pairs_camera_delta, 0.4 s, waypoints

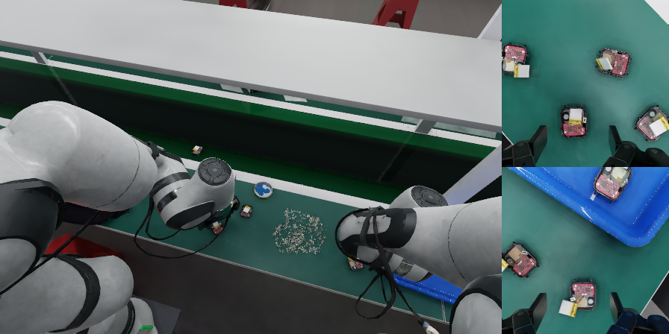R 342 265 810, 0 58 81, 23 79 -57, 74. L -105 171 875, -9 46 88, 85 -43 31, 72. Camera 869, 0 -58 -81

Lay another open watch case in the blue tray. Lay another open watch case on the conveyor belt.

R: position x=-1 y=+0 z=+0 rotation rx=+0.0 ry=+0.1 rz=-0.3 grip=+1 | L: position x=-6 y=+13 z=-9 rotation rx=+0.5 ry=-2.5 rz=-2.0 grip=+1
